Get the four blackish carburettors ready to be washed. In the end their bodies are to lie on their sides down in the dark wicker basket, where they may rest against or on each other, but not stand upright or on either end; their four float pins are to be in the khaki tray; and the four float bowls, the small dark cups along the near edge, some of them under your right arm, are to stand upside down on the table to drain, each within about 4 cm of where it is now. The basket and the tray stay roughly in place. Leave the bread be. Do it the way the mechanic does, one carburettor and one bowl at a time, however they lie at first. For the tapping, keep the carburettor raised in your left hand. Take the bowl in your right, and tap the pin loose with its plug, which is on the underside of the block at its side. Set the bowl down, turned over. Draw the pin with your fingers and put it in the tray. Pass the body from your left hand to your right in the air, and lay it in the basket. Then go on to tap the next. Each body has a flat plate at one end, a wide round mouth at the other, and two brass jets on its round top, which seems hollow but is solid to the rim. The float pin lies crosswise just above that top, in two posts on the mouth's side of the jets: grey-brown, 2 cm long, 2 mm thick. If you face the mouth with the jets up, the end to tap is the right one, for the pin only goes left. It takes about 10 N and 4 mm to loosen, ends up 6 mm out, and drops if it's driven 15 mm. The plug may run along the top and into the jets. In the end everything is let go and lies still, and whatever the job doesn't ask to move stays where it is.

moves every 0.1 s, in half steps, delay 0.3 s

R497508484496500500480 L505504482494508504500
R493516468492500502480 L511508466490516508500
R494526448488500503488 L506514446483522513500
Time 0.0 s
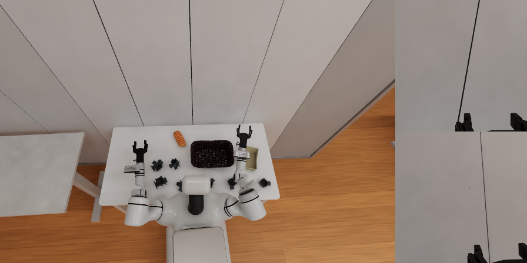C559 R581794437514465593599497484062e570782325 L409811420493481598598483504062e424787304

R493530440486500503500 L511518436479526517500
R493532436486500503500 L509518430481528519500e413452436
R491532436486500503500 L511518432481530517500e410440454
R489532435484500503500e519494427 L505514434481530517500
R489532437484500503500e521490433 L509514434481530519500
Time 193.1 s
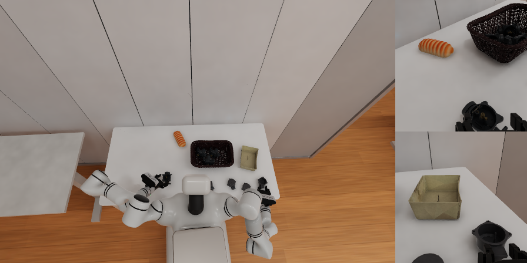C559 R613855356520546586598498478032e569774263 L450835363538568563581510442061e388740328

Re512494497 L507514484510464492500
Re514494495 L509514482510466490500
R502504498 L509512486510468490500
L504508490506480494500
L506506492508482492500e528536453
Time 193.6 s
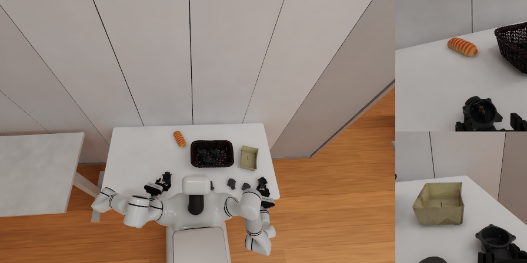C559 R612855357520542589598500478032e569776266 L451838360519559578595508471061e393763314

L502506494512476493500
L505508488508480494500
L506506490508484494500
L502504494510482494500
Re510494496 L504504496506488496500
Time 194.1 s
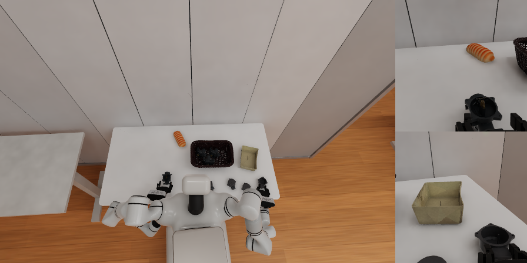C559 R612855357520542589597500478032e570776266 L452840358505551586600503492062e402776302

Re510494496
hold
hold
hold
hold
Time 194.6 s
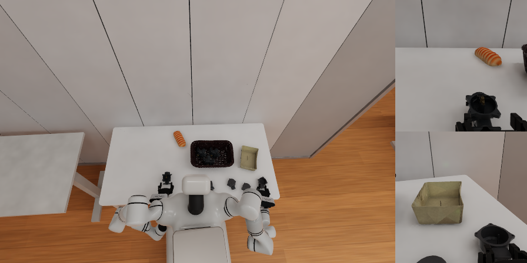C559 R612855357520542588598500478032e571776266 L452841357498547588600500502062e408780296

hold
hold
hold
L499506512
L499514524
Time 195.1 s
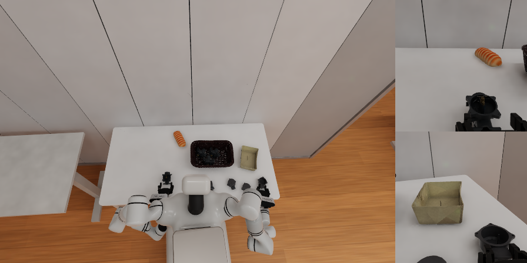C559 R612855357520542588597500478032e571776266 L452841357498547588600500502062e408780297

L501520534
L500520536
L501518530498502500500
R500500500500498500500e512494497 L501514524
Re514494497 L501512520
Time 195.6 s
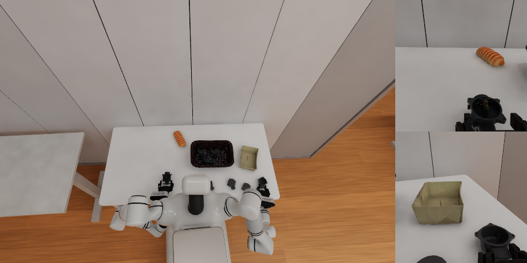C559 R612855357520542588597500478032e572775266 L452844362498546589600500503062e408781299

L499510516
L501508512
L501508512
L501508512
L501508512
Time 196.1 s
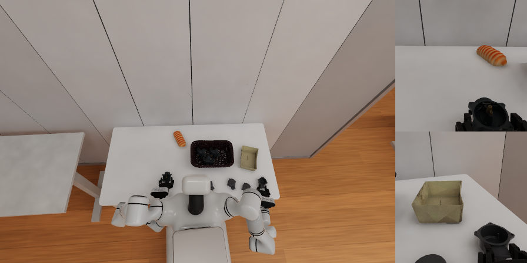C559 R612855356520542588598500478032e573775266 L452847368498547588600500502062e409781303

L502506510
R500500498498498500468 L502504504500502500460
R500500498498498500468e510494498 L502502502500502500460
R502500498500500500481 L502500500500502502460
R502500498500500500481 L500500500500500502460
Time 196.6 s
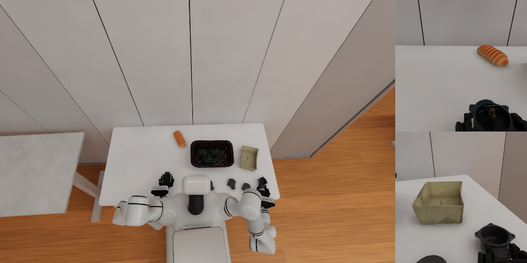C559 R612855357519542589598500479026e573775266 L452848370498547588600500502058e409781304

R500500500500500500481 L500500500500500500460
hold
hold
hold
hold
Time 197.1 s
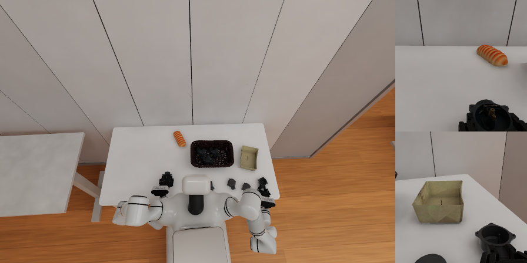C559 R612855356519542589598500479020e574774265 L452848370499547588600500502054e410781304

R500470502500494500490 L500488500
R498440504498488500490 L500474500
R504454500498492498490 L498478502
R496450500498490498490 L498470502
R484430505498484500490 L498456502
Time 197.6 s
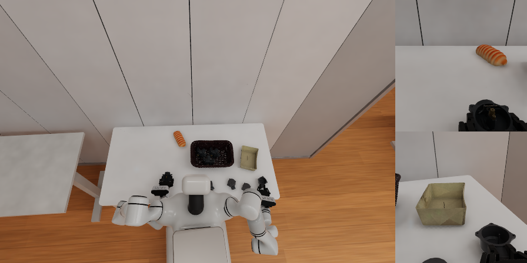C559 R611851357516543589598501482020e576772263 L452847370499547588600500501054e409780304

R467434517500482498490 L498446504
R453460518498484500490 L496446504
R441474521498486502490 L502452506500500498490
R441478523498488500490 L506460508500502498490
R437480525500488500490 L511472513500506500490
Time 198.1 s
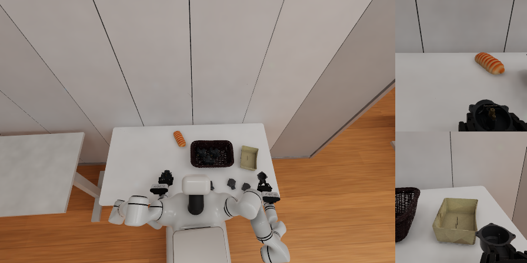C559 R606837360505544590600500494020e582761255 L452838370499547588600501501054e405778305

R439478525500486500490 L517480515500508500490
R439480523500486500490 L523486517500510498490
R437478527500486500490 L525488519500512498490
R435478529500486500490 L525488519500512500490
R437476529502486500490 L527488519502510500490e497492514
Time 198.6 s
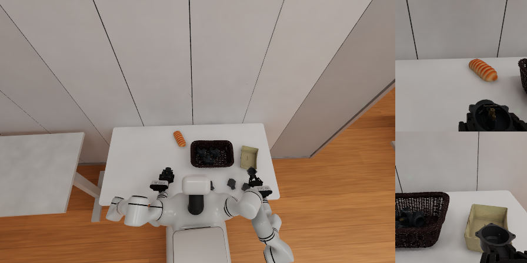C559 R590831366494545589600501506020e584758254 L456831372504548587600500495054e403775309

R437478527502488500490 L527488519502510500490e497492514
R435478529500488500490 L525490519500512498490
R435478529500486500490e527504521 L527488519500512498490
R437476529502486500490 L525488519500512500490
R437478527502486502490 L527488519500512500490
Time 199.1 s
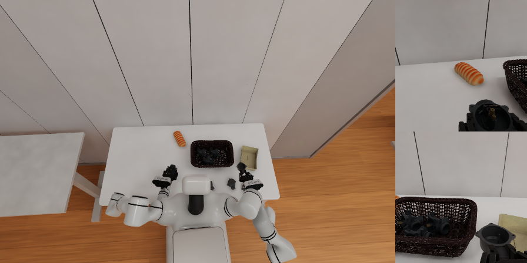C559 R574826373484545588598501518020e588758256 L462829376513549586599500485054e402773314

R435476529502486502490 L525488519502512500490
R435476529502486500490 L527486519502512498490
R435476529502486500490 L527488519500512498490
R435476529502486500490 L527486519502510498490
R435476529502486502490 L527486519502510500490
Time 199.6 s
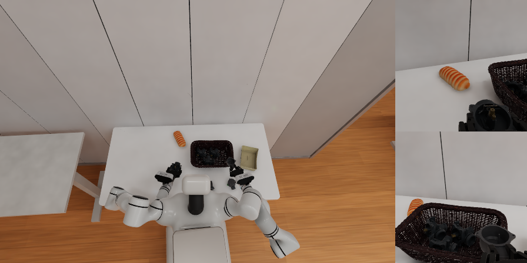C559 R555821381472544585595501531020e594761264 L470827380524550583596500472054e401769321

R433476529504486502490 L527488519502512500490
R435476529504486500490 L527488521502512498490
R433474529502486502490 L525490519502512498490
R433474529502486502490 L525488519502512500490
R433476527504486502490 L525488521502512500490
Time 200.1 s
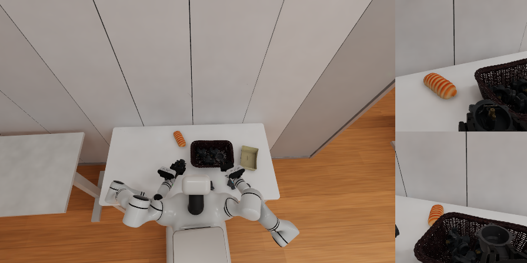C559 R539816387462543582591501542020e599765277 L477825384533549580593500462054e401765327

R433476527504486502490 L525486521502512500490
R433476529502486500490 L525488521502510500490
R433476529502486500490 L527488521502512498490
R431474527504486502490e487518565 L527488519502512498490
R435478527504486502490e481516561 L523488521504510500490
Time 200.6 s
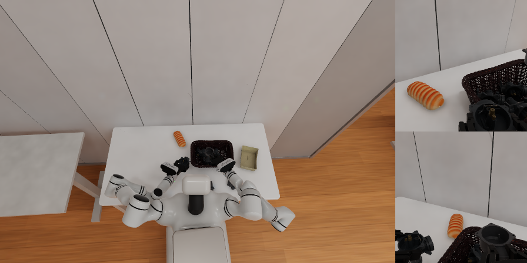C559 R524811394453542578586501552020e601770291 L483824388541549577588500453054e402760333

R437478529502488502490 L525488519504512498490
R435476529504488502490 L525488519502512498490
R433478527504486502490 L521488519504510500490
R441484523502488502490 L517490517504506500490
R461488516502494502490 L510492510
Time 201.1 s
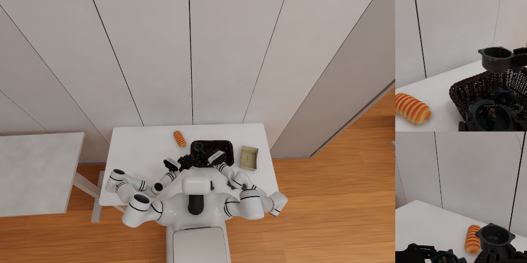C559 R507805400443540572579501562020e598773308 L490822392550548572583499444054e403756337

R468498505502496500490 L506492506
R468506501 L504496502
R466506499500496502490 L504496502
R474504499 L504494502
R482506497 L504494502
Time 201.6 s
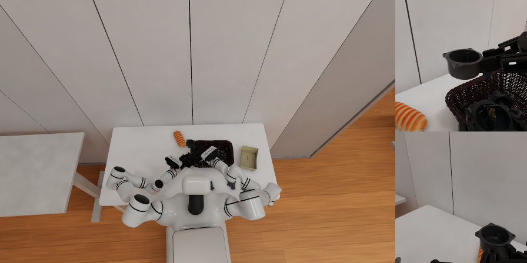C559 R496803404438538569574500567020e593774319 L492821394552547571580500441054e404754340

R484506495 L502496502
R488508495
R490510496
R490510496
R490510494
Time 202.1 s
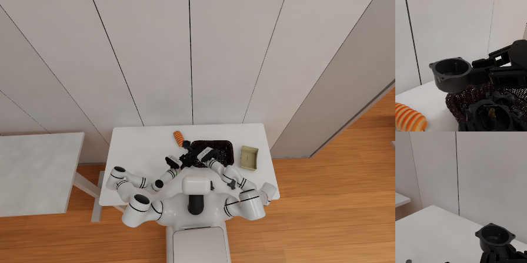C559 R490804403436538567573501568020e589777320 L492821394552547571581500441054e404754340

R494506496
hold
hold
hold
R500514498504502500490
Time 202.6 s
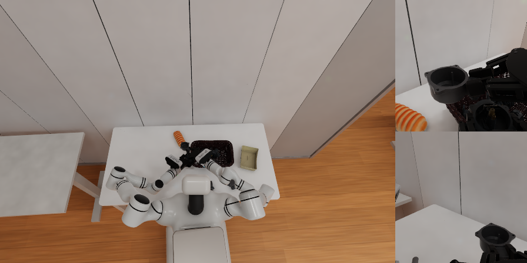C559 R488806402436538567573501568020e586779318 L493820394552547571580500441054e404754340

R498528494506502502490
R496528492
R500518496
R508506490
R521504483
R527504481
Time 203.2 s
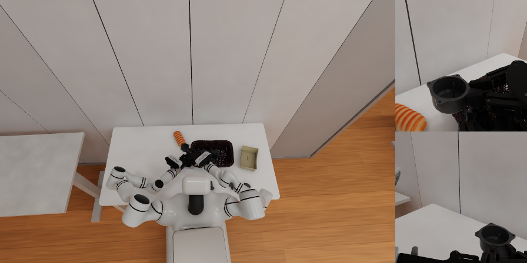C559 R488811401437535569574500568020e585781312 L493820394552547571580500441054e404754340

R529506481 L496500504
R519506487 L490502510
R508506494 L490502508
R496506504 L485500511
R487504511 L485502511
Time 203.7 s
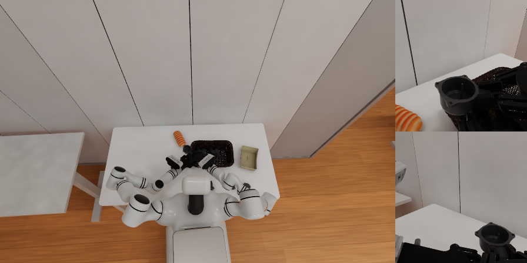C559 R492810397436534569573500568020e588780309 L495820393554547570579499439054e404754340

R483494517 L488500509
R483486517 L494500504
R485472517
R487458515 L506502494
R492468508 L506502494
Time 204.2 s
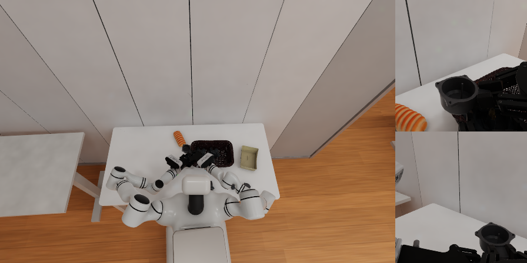C559 R490810399437536569574500568020e587780311 L492820395552546572581501441054e404754340

R496488502 L506500496
L504500496
L504500498
L504500498
hold
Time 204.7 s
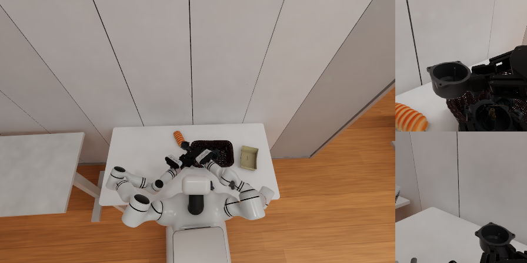C559 R489805402437535569574500567020e586779316 L492820395552547571581500441054e404754340

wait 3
R508492490496506506490
R519484483489512512490
R529478473483518517490
R535474468479522521490
R537480470479522523490
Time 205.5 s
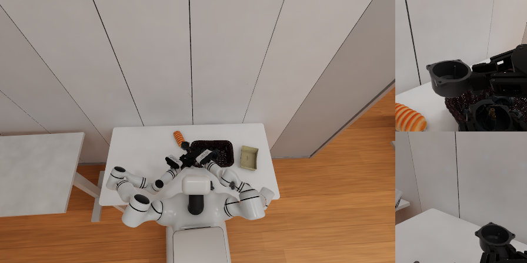C559 R489804400438535570575503566020e586780313 L493821394552547571581500441054e404754340

R541488474481522525490
R549502478483524525490
R553510480485524525490
R555516482485524527490
R557518484485522527490
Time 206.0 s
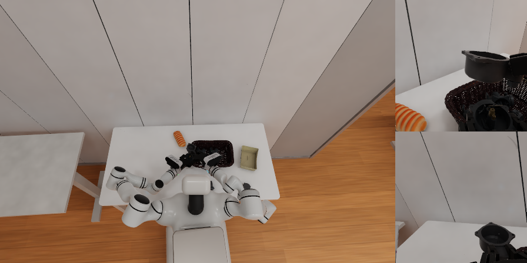C559 R498799393444535575583530548020e585782298 L493820394552547571580500441054e404754340

R557520482485522527490
R559522483485522525490
R559522483485522527490
R559522485485522527490
R559524483485522525490
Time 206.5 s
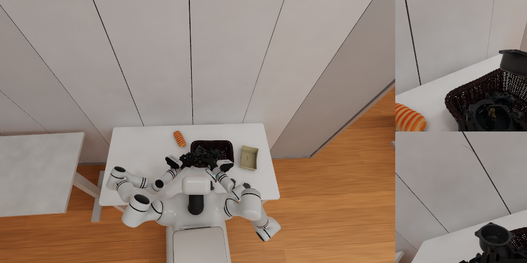C559 R512802388451532581579556526020e584778278 L493820394552547571580500441054e404754340

R557522482485522525490
R559522483485522527490
R559520483485522525490
R559522483485522525490
R557520482485524527490
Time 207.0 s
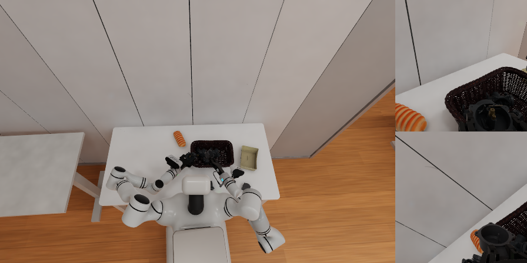C559 R525806384458532585564577503020e584771266 L493820394552547571580500441054e404754340

R557522480483524525490
R557520482485522525490
R557518482487522525490
R557520480485522525490
R557520480485524525490
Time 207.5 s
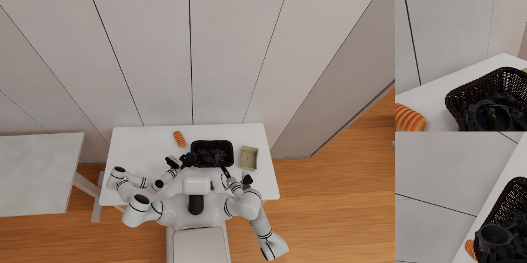C559 R539811380468534588541589480020e583765259 L493820394552547571580500441054e404754340

R557520482487524525490
R557522480489524526490
R557522480489522526490
R557522480491522528490
R557522482493524526490
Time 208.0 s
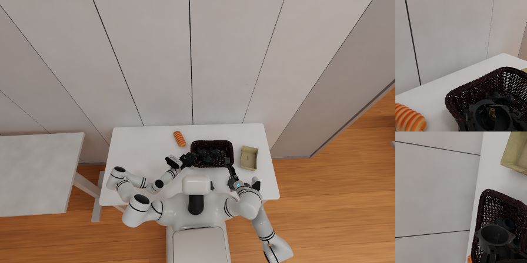C559 R553815376477538589512592464020e585759256 L493820394552547571580500441054e404754340

R555524482495524526490
R555522480495524528490
R555522480495522528490
R553520484497522528490
R555522484497522526490
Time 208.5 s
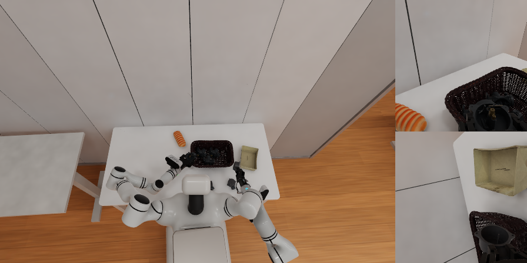C559 R567820372486539591479588458020e589755255 L493820394552547571580500441054e404754340

R555522482499524526490
R555520482499524528490
R553520482499522528490e527492519
R555518484501522526490e527494521
R555520484501522526490
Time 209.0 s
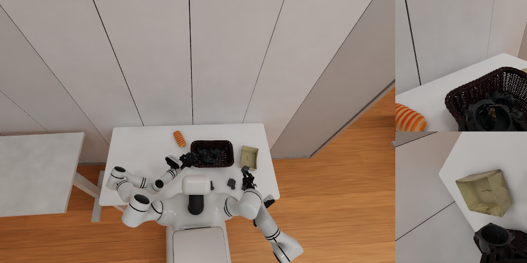C559 R580825367495539592447577464020e594752257 L493820394552547571580500441054e404754340

R553520484501522526490
R553520484501522526490
R555520482503522526490
R555520482503522526490
R555520484503522526490
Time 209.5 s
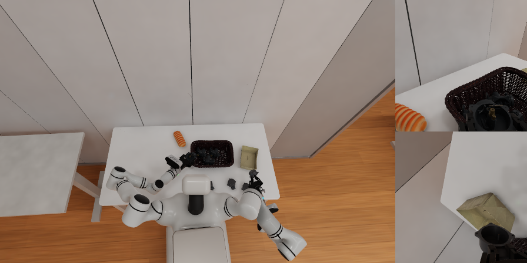C559 R594830363504539592422558479020e598752261 L493820394552547571580500441054e404754340

R555518484505522526490
R551520484505520526490
R547522486505520526490
R534532492507522526490
R522542493507522526490
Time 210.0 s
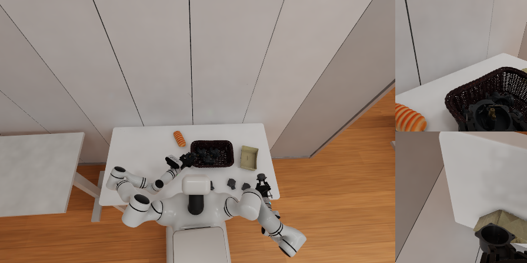C559 R607835359512538592406534499020e600754265 L493820394552547571580500441054e404754340

R508550496507520526490
R504552498507520524490
R498530500503512514490
R496526496500508508490
R500532490498508510490
